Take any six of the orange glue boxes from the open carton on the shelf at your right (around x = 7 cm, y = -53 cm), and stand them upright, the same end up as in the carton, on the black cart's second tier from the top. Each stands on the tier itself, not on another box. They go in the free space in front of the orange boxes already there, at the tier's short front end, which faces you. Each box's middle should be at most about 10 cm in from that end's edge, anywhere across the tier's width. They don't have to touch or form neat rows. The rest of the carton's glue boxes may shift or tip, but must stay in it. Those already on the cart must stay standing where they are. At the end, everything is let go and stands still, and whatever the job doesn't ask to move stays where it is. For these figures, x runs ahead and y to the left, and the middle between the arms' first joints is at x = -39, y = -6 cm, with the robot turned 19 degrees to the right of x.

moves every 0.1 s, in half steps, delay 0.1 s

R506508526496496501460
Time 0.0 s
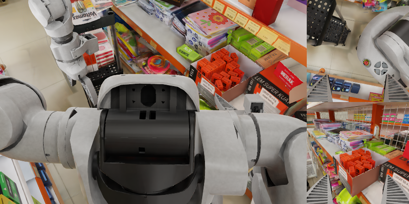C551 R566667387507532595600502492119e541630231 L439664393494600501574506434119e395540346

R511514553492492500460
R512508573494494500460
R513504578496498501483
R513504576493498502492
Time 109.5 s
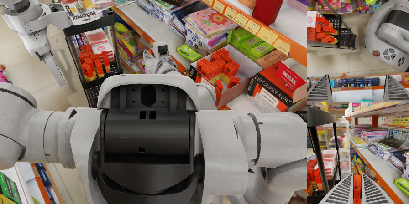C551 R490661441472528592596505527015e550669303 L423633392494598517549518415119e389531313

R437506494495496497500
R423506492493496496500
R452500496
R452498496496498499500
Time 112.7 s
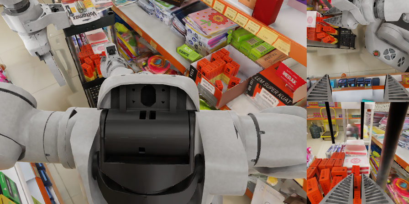C551 R447679454468538587594504533015e532660325 L423633392494598517549518415119e389531313

R495508495
R495504495e507500506
R495502497
R495502497
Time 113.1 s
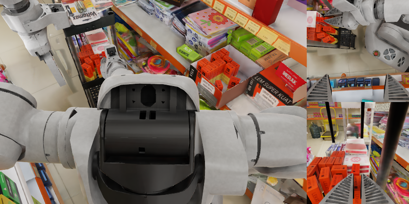C551 R447680454468538587594504533015e533660325 L423633392494598517549518415119e389531313

R495502497
R497502497
hold
hold
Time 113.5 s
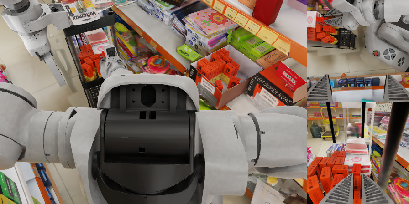C551 R446680453467538586594504534015e533660325 L423633392494598517549518415119e389531313

hold
hold
R498500499498500499514
R498500499498500499510
R502498501500500500505
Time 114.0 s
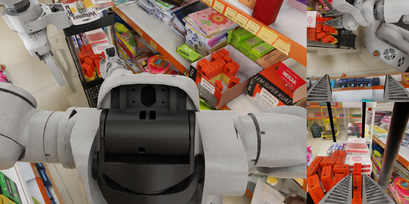C551 R446681453467539586594504534025e533660325 L423633392494598517549518415119e389531313

R503498503
hold
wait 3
R501486496
R504474493
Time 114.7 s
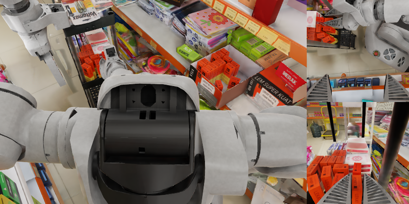C551 R446679453467539586594504534025e533660325 L423633392494598517549518415119e389531313

R510470476
R514472462
R520478447
R526480439
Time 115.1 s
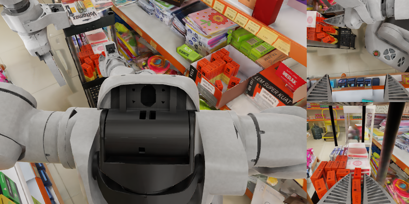C551 R448671447467538587594504534025e533661322 L423633392494598517549518415119e389531313

R522488448
R518490455
R517490459
R514492462e491506463
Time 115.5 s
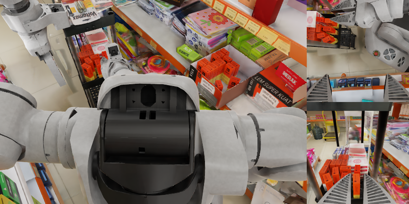C551 R452667438467538586594504534025e534663316 L423633392494598517549518415119e389531313

R512496468e488504466
R508498475
R511494472
R517488467
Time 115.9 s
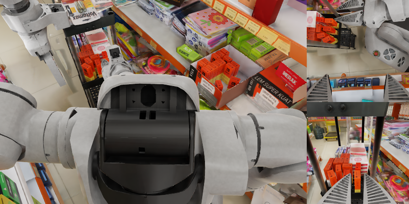C551 R454665432466538586594505534025e533664312 L423633392494598517549518415119e389531313

R512494476
R503502488
R502506494
R501506496
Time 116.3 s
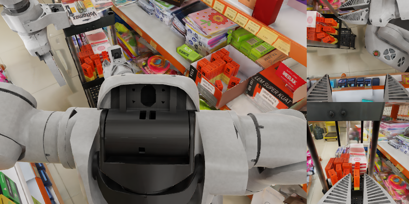C551 R455663430467538586594505534025e533664310 L423633392494598517549518415119e389531313

R501506496
R501506496
R501506496
R499504498
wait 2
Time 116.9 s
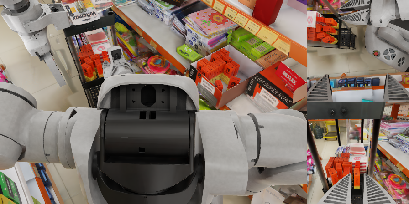C551 R455664430467539586594504534025e533664309 L423633392494598517549518415119e389531313

hold
hold
hold
hold
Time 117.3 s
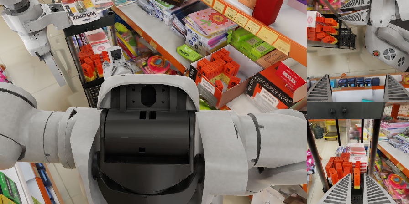C551 R455664430467539586594504534025e533664309 L423633392494598517549518415119e389531313

hold
hold
hold
hold
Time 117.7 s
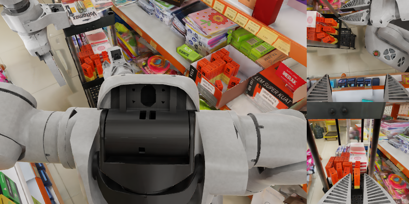C551 R455664430467539586594504534025e533664309 L423633392494598517549518415119e389531313

hold
hold
hold
hold
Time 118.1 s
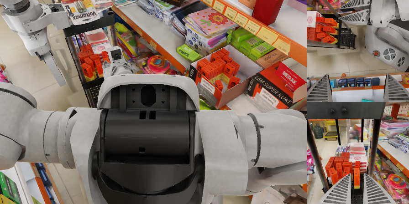C551 R455664430467539586594504534025e533664309 L423633392494598517549518415119e389531313

done
